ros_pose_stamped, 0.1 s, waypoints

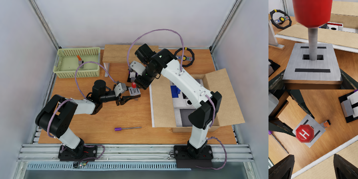R 289 -29 245, 16 29 -94, 84 -54 -2, 53. L 289 26 144, 28 -94 -21, -96 -29 2, 56. Camera -167 3 961, 50 0 -86, 0 -100 0
right_pose: {position: {x: 0.2891, y: -0.0292, z: 0.2454}, orientation: {x: -0.866, y: -0.471, z: -0.141, w: 0.088}}
right_gripper: {position: 0.0529}
left_pose: {position: {x: 0.2889, y: 0.0264, z: 0.1436}, orientation: {x: 0.629, y: -0.460, z: 0.500, w: 0.378}}
left_gripper: {position: 0.0562}

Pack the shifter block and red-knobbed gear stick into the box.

right_pose: {position: {x: 0.2844, y: -0.0152, z: 0.2624}, orientation: {x: -0.845, y: -0.503, z: -0.155, w: 0.095}}
right_gripper: {position: 0.0524}
left_pose: {position: {x: 0.2898, y: 0.0274, z: 0.1438}, orientation: {x: 0.629, y: -0.460, z: 0.502, w: 0.375}}
left_gripper: {position: 0.0409}
